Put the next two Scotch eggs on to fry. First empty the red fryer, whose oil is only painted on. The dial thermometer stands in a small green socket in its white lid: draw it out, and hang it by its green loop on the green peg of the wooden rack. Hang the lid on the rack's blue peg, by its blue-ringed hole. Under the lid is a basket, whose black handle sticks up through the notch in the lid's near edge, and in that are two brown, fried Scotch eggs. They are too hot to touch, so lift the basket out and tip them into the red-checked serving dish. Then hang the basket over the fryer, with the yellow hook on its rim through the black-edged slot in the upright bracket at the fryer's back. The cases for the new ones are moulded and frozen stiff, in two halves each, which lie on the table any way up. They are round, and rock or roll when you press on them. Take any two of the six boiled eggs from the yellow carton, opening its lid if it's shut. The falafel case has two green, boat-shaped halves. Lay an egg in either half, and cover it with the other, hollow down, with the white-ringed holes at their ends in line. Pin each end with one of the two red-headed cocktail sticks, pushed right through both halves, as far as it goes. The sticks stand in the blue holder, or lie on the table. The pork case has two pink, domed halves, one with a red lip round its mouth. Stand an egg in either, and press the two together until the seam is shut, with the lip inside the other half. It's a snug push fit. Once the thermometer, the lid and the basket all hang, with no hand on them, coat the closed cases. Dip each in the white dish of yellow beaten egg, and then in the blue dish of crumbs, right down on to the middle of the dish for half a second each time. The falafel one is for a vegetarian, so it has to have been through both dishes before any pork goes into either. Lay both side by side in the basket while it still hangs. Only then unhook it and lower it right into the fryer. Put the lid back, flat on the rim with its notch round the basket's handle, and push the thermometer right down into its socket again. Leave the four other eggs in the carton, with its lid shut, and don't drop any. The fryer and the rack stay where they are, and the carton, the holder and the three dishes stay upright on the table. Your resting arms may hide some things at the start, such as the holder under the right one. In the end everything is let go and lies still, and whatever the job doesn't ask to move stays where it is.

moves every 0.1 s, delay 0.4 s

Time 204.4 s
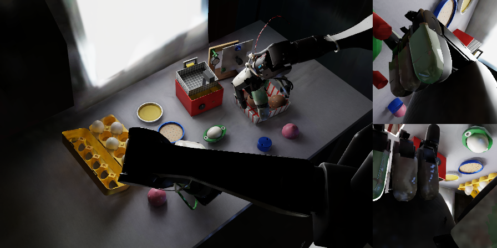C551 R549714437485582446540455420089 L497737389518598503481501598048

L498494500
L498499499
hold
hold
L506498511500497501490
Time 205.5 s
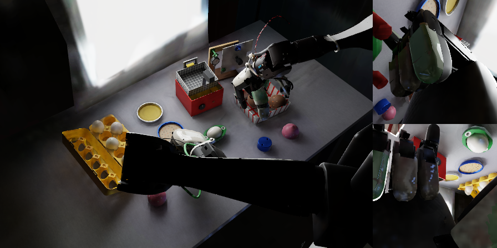C551 R549714437485582446540455420089 L497727394514599502473501596048

L533492550501488498490
L531493548501489499490
L530494546502490499490
L522503532501494499490
L514511518500497499490
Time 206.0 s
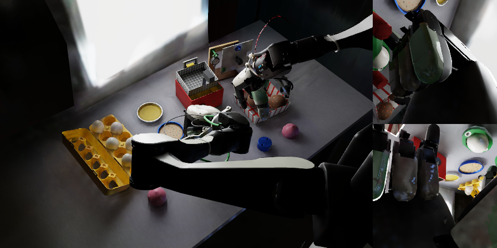C551 R549714437485582446540455420089 L509723416515599507452501588048

L507510507
L502506502
L500502501
hold
hold
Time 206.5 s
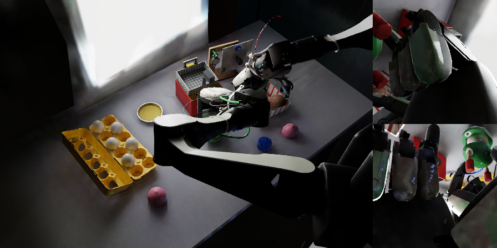C551 R549714437485582446540455420089 L518724429516598509444501583048

hold
L498506500501499501490
L498511500502500501490
L499515498
L501515499
L501512500
L502509501
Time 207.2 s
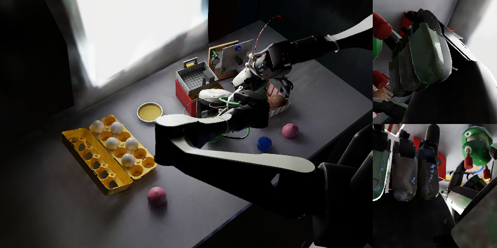C551 R549714437485582446540455420089 L517726429514598511443499582048

L501505501
L501502500
hold
hold
hold
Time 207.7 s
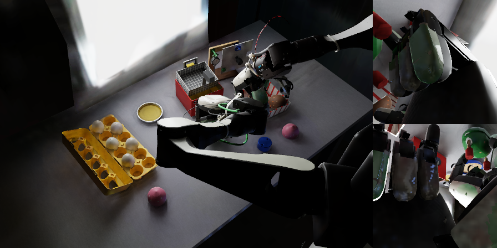C551 R549714437485582446540455420089 L516730428514598511442499582048

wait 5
L502502501
L503503501
L502502501
L501502500
L501502499
L501502499
L501502499
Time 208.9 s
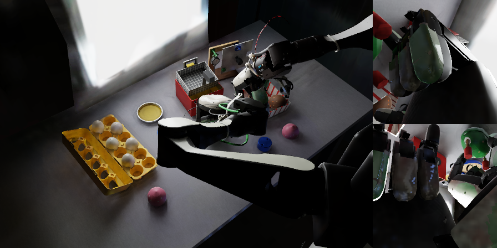C551 R549714437485582446540455420089 L517730429513598512443498582048

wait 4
L501499499
L501496498
L502494498
L501493499
L500493500
L498495501
L498495502
L498495502
L497495502
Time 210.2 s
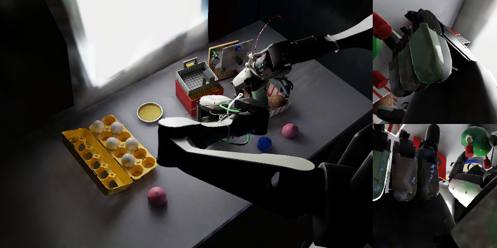C551 R549714437485582446540455420089 L518730428515598511443500582048

L497495502
L497495502
L497495502
L497495502
L497495502
L498496502
L499497501
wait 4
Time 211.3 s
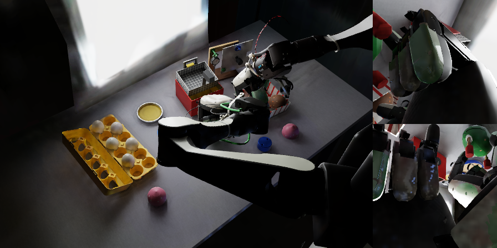C551 R549714437485582446540455420089 L519730429515598511443500582048

L501502500
L501504501501501500490
L501504501
L500505499
L500504499
L499502500
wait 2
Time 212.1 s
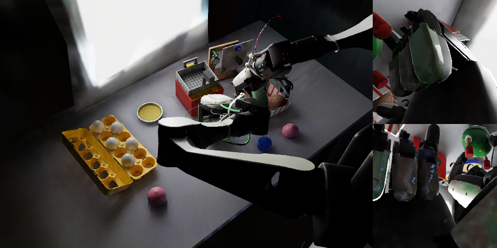C551 R549714437485582446540455420089 L518730429514598512444498583048

L500501500500500500523
L500501500500500500523
L499501500500500500519
L499501500500500500512
L500501500500500500508
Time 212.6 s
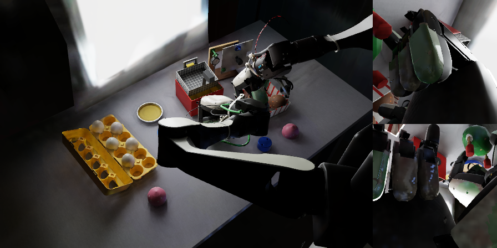C551 R549714437485582446540455420089 L518730428514598512444499583048

L500501500499500500506
L500501500499500500505
L499501500500499500505
L499501500500500500505
R509500500507492500500 L499486499500500500505
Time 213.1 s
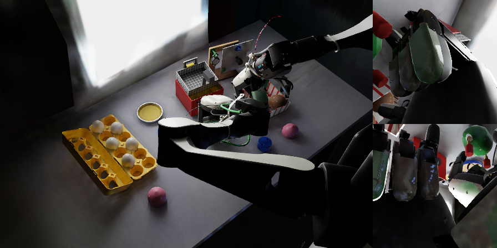C551 R549714437485582446540455420089 L518730429514598512444498583058

R518501500514484499500 L497471498500500501505
R527502497517478498496 L500457501502508504500
R532503494518476497500 L497450501503515508500
R534506496520476497500 L497456510508521509500
R536509498520476497500 L497464519513525510500
R536512496518478496495 L496473520514527512496
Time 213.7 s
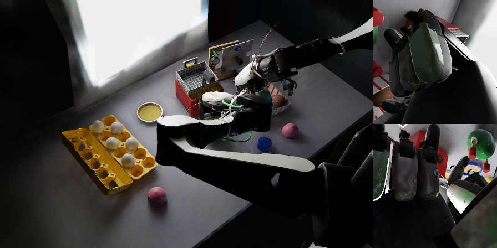C551 R554714440494591459553469422090 L519722429512599510448498585059

R535514494516480495495 L497479517513527512500
R532515492513481495495 L499487509509527514500
R529515491511482494500 L500492504507527516500
R528517491510484494500 L502499497503527518500
R526517492510485495500 L502505491500527520500
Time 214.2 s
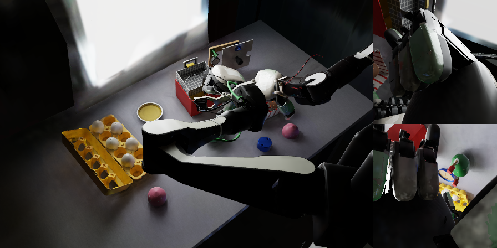C551 R566716441505600497581494441087 L519703438501596528491472595059

R526518495510486495495 L501510486498526521495
R526519498511487495495 L497514483496524522495
R525519499511487496495 L493518481495522522495
R525520498510488496500 L490520481495521522500
R519515498505494496500 L489519486496518518500
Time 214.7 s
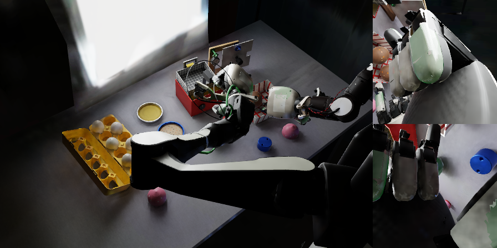C551 R575721439506598520594501467083 L522702438488592538546471584059

R511510498 L488517492498514514500
R502503499 L489515495499512512500
L491515496499511511500
L493509498499506507500
L494504500500501503500
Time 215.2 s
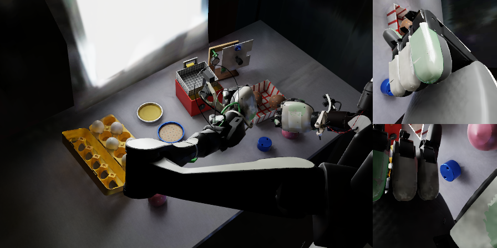C551 R583727438507594533598500482079 L522710430476589540578493562054

L497501500
hold
hold
hold
hold
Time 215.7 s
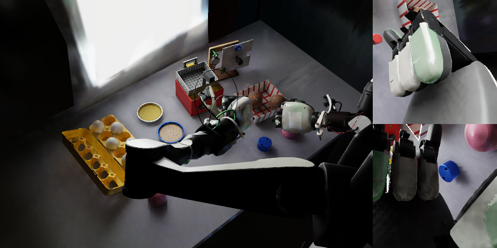C551 R583727438506594533598500482079 L520714429472586542584501554054

L500507501
L501512502499500500500
L501513500
L502511499498501500500
L501509498
L500508498498500500500
L501508497
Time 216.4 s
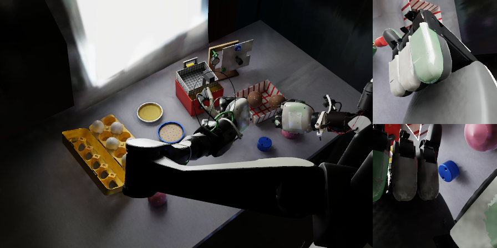C551 R583727438506594533598500482079 L519716429470586541583502555054

L500510496497499500500
L500512495496499501500
L500514494495499500500
L500515493494499500500
L500513494496500500500
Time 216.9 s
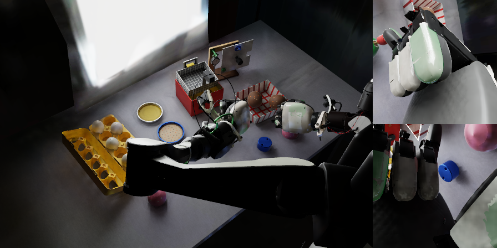C551 R583727438506594533598500482079 L519718429470586541584503555054

L499515493495500500500
L499517491494499500500
L498518490493498501500
L498520489492498500500
L498520489492498500500
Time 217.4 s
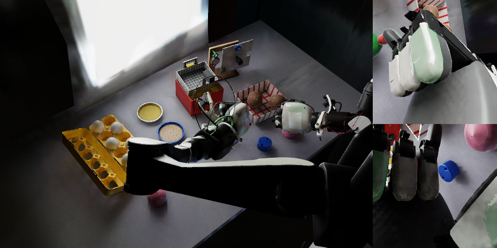C551 R583727438506594533598500482079 L518720429470587540584503554054

L498519489492498500500
L499519488492498500500
L499519488491498500500
L499519488491498500500
L499519488491498500500
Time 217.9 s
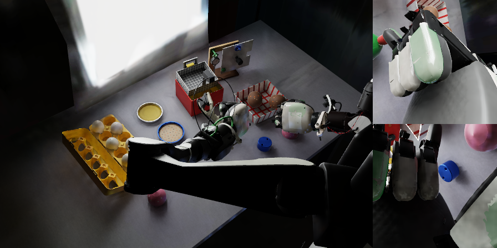C551 R583727438506594533598500482079 L518720429470586542584503554054

L499519488491499500500
L499519488491499500500
L499519488491498500500
L499519488491498499500
L499519488491498499500
